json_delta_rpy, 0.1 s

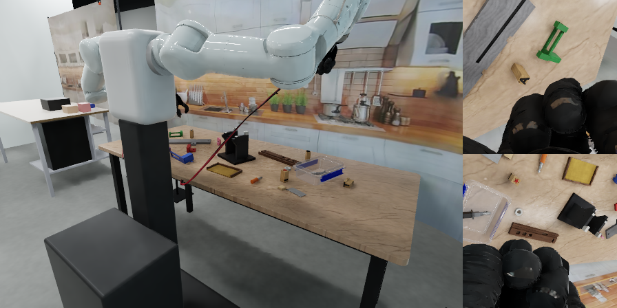R 369 -397 436, -39 69 -61, -83 4 56, 94, tips -55 -94 190, -53 -216 186, 6 -121 123, 17 -127 123, 27 -118 106. L 486 401 188, 1 8 -100, 92 38 4, 86, tips -43 92 195, -39 192 199, 3 115 136, 20 117 137, 33 114 113. Camera -528 -766 485, 75 57 -34, 60 -80 0

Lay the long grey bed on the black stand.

{"left": {"position": {"x": 6.4, "y": 1.7, "z": -10.4}, "rotation": {"roll": 2.3, "pitch": 0.8, "yaw": 1.3}, "grip": 0.91}}
